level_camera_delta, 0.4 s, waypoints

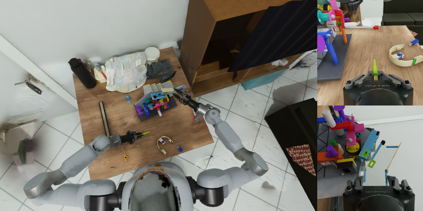R 94 1047 497, -81 -6 58, 11 -99 5, 60. L -120 1209 247, 79 53 32, 36 3 -93, 10. Camera 1264, -1 93 36, 100 1 0

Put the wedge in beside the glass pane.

R500500500500500500460 L571342531466475491490
